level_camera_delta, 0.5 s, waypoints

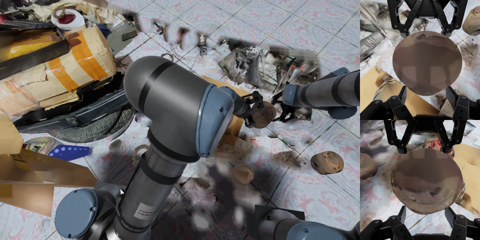R 390 858 374, -56 82 -9, -15 1 99, 75. L 290 851 360, 55 83 8, 16 -1 -99, 74. Camera 1002, -6 92 38, 100 7 0

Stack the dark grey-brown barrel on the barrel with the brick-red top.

R364481536500476501499 L377475521501477498499
